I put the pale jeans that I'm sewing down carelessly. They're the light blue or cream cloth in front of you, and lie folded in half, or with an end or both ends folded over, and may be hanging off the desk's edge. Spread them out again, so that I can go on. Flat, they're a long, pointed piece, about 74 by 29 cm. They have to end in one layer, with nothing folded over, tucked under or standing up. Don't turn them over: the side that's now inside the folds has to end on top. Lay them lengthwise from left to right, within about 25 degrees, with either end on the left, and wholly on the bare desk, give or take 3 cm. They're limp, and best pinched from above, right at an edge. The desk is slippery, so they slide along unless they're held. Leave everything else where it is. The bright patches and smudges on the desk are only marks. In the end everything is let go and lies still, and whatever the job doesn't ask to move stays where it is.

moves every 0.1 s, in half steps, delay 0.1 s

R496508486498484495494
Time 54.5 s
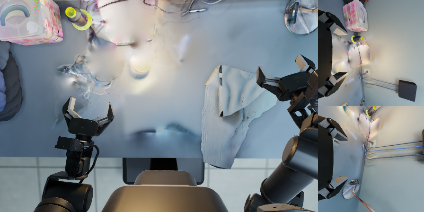C597 R579660265476557578596502527107e577651149 L445662238514528595599499485107e431617106

R492516473497468488494
R496524462494464485489
R494528461492464486492
R495526463494462485490
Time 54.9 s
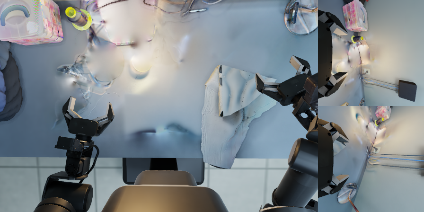C597 R577663261465561571588496547098e585646143 L445662238514528595599499485107e431617106

R494526461494462485493e560448473
R496526460494464485490
R496526460492462486493
R496526462492462486490
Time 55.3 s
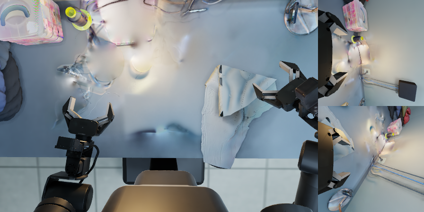C597 R574667253453567558571490569086e596637138 L445662238514528595599499485107e431617106

R497524464494464485493
R495524463494464485489
R495524463494462485492
R495522463494462487489
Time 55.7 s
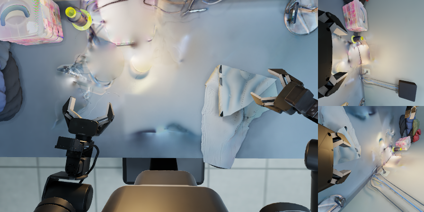C597 R573671246447574541549487586075e605629138 L445662238514528595599499485107e431617106

R495524463494462487493
R495524463494462485490
R493524464494462485493
R493524464494462487490
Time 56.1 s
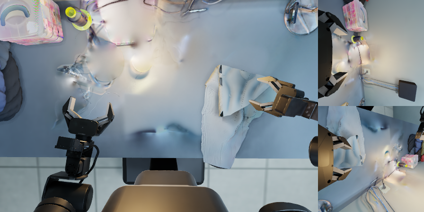C597 R571675239445580524522487597063e612622141 L445662238514528595599499485107e431617106

R495524463494462487493
R495522465494462485489
R494522466494462485493
R493522468494462487490
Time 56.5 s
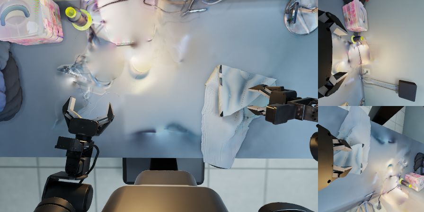C597 R570679233449586507494489599051e618617146 L445662238514528595599499485107e431617106

R495522469494462487493
R494530466494466487489
R493536464497472488493
R491534465497476493495
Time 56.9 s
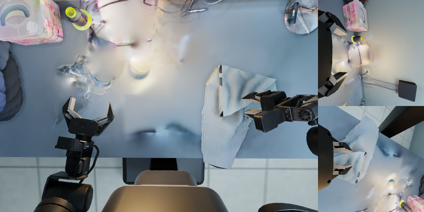C597 R569684226457590492469494595039e623612153 L445662238514528595599499485107e431617106

R494522476497486497500
R497518484498488496493
R499518487499488494494
R499518487498488495500
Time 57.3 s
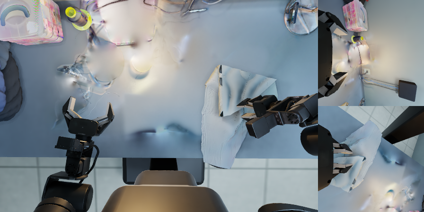C597 R568689221462591486458497591033e624611156 L445662238514528595599499485107e431617106

R498516490498490496500
R499512492499492498500
R499510494499494498500
R500510496501494497500
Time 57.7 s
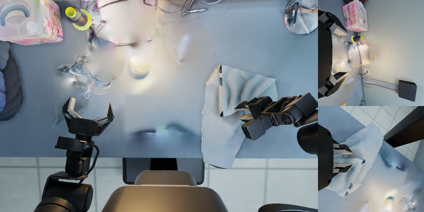C597 R567692219465592482453499588031e625610159 L445662238514528595599499485107e431617106

R498508495501494497500
R499508494499494498500
R498506496
hold
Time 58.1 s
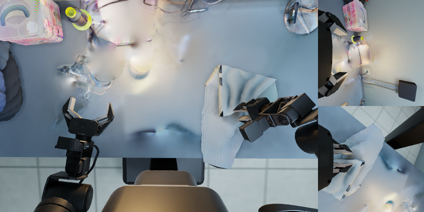C597 R567693218467592481449500586031e626609160 L445662238514528595599499485107e431617106

hold
hold
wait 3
R499504503
R500508504
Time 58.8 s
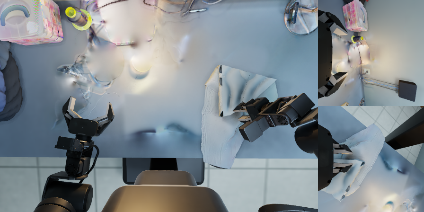C597 R567694218467592481449500586031e626610161 L445662238514528595599499485107e431617106

R498510505
R497508503
R499508503
R501510502
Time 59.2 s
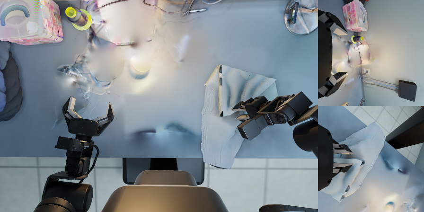C597 R566695218467592481449500586031e626610162 L445662238514528595599499485107e431617106

R500512500
R498508501
R498508501
R498510501
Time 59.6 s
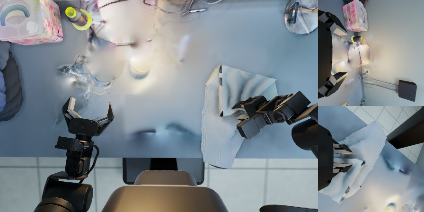C597 R567697219467593481449500586031e625611162 L445662238514528595599499485107e431617106

R497512499
R497508499
R498508501
R498510501
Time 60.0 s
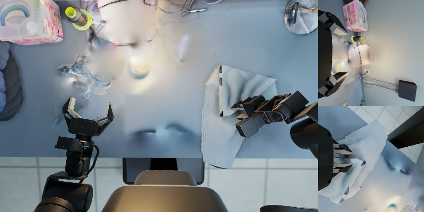C597 R566699219467593481449500586031e625612163 L445662238514528595599499485107e431617106

R500500500
R500500500
hold
hold
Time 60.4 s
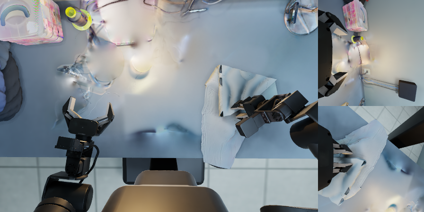C597 R567700219467593481449500586031e625612163 L445662238514528595599499485107e431617106

R498500501500500500470
R498500501500500500470
R499500498500500500481
R499500498500500500491
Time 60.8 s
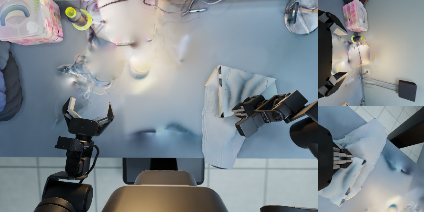C597 R567700219467593481449500586010e625613163 L445662238514528595599499485107e431617106

R499500498500500500491
R500500500500500500491
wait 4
R501498508
R503494516
R507492532 Le451494508
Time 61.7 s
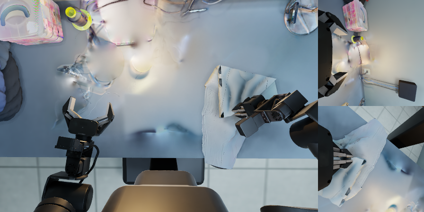C597 R567700219467593480449500586010e625613164 L445662238514528595599499485107e430616106

R509492540 Le436492513
R508494547 L505502498
R508496553
R507496556 Le451492513
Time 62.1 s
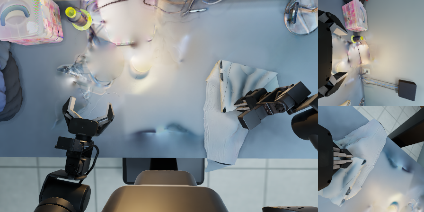C597 R568699226468592480449501586010e624616167 L445662238515528595599499485107e424616107

R506496552 Le442492517
R503498551503504501491
R501498552503506501491
R498496549500510500491
